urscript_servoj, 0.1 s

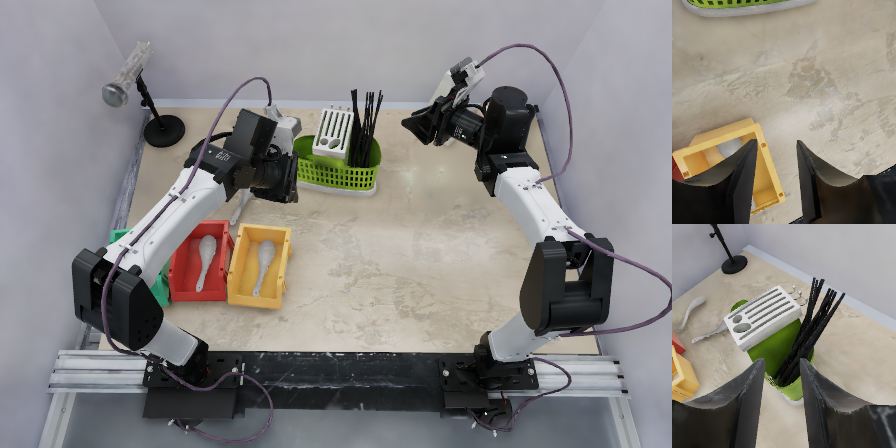R joints 3 91 70 13 -45 6, 455 -143 298, 64 76 -11, 73 -65 -21, 30. L joints -27 88 80 -46 7 -12, 325 112 209, 46 -39 -80, -37 -90 22, 30. Camera -152 11 975, 47 0 -88, 1 -100 0
servoj([0.0533, 1.5940, 1.2134, 0.2259, -0.7875, 0.1123]) # right
rq_move(166) # right
servoj([-0.4633, 1.5349, 1.4050, -0.8107, 0.1298, -0.2027]) # left
rq_move(167) # left

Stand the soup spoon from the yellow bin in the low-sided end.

servoj([0.0544, 1.5109, 1.1093, 0.2692, -0.7053, 0.0626]) # right
rq_move(164) # right
servoj([-0.4794, 1.5117, 1.3450, -0.9114, 0.0591, -0.2550]) # left
